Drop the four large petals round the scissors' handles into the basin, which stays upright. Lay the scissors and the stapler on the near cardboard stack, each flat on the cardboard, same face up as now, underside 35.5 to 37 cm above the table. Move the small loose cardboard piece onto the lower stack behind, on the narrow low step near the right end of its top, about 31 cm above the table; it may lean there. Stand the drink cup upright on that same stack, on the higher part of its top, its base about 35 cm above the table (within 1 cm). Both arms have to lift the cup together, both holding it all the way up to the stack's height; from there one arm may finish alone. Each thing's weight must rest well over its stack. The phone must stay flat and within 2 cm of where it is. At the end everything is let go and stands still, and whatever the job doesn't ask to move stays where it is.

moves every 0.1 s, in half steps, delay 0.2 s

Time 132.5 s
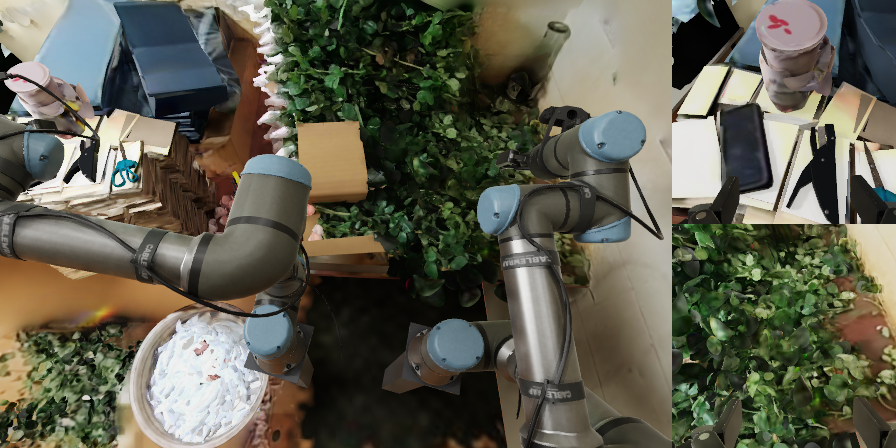C561 R609666379511587548597502475087 L338644382472577558593507536088

L558496464489510488500
L550496471493510490500
L539496479493508492500
L525498487495504496500
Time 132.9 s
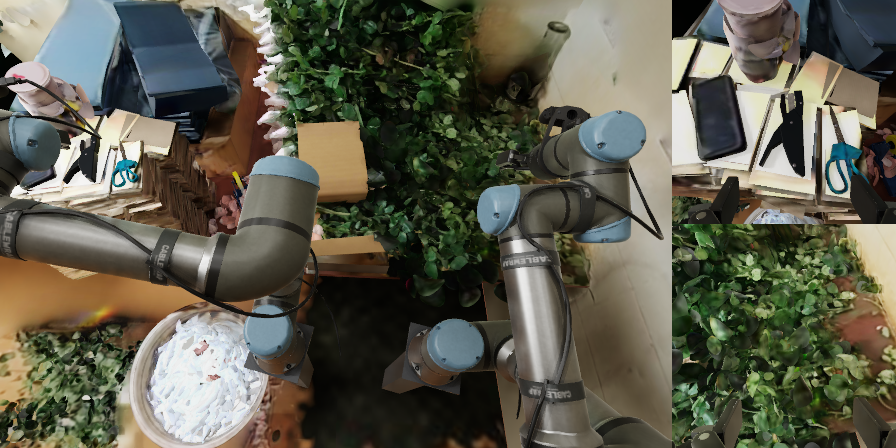C561 R609666379511587548597502475087 L349644375483583553596502528088

L509498495
hold
hold
hold
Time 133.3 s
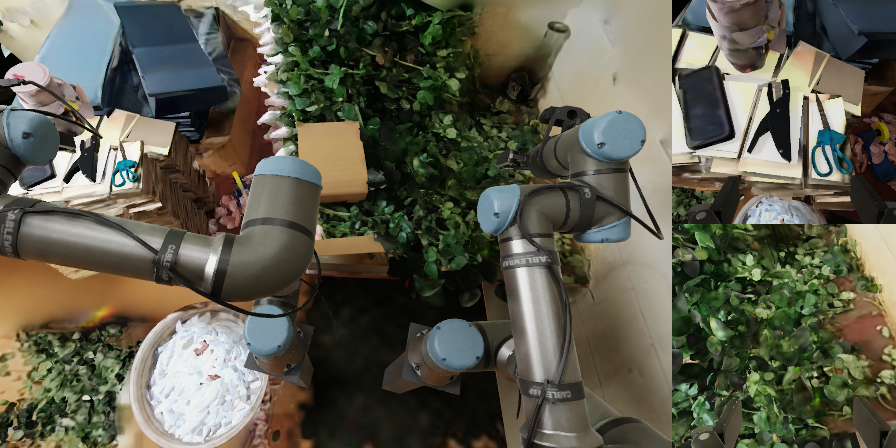C561 R609666379511587548597502475087 L353644372486585551597500526088

hold
hold
hold
hold
